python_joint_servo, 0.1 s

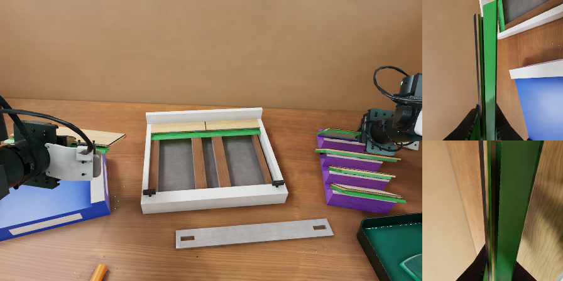R joints -17 120 88 -17 -13 83, 533 -374 105, 67 2 -74, -74 10 -67, 12. L joints 10 61 41 -12 16 100, 346 272 218, 86 -10 -51, -50 7 -86, 12. Camera -19 8 590, 72 0 -69, 3 -100 3
right.servo_j([-0.288, 2.093, 1.529, -0.300, -0.227, 1.444])
right.gripper.move(0.012)
left.servo_j([0.175, 1.065, 0.716, -0.202, 0.271, 1.744])
left.gripper.move(0.012)

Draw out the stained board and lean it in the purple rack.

right.servo_j([-0.276, 2.138, 1.546, -0.258, -0.213, 1.447])
right.gripper.move(0.000)
left.gripper.move(0.000)
